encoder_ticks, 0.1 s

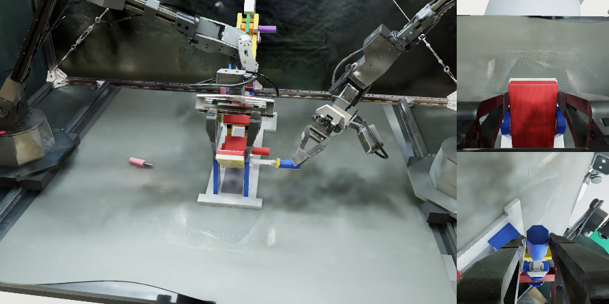R joints -24 1 52 75 50 110, -28 -130 87, -61 51 -61, -71 0 70, 18. L joints 11 32 -8 -43 80 113, -55 -3 110, -71 2 -71, 1 100 1, 51. Camera -745 -87 587, 82 11 -56, 13 -99 0
1770,2057,2644,2902,2620,3298,18,2179,2409,1953,1564,2964,3330,51

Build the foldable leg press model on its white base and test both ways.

1777,2065,2635,2907,2616,3301,11,2179,2409,1953,1564,2964,3330,11
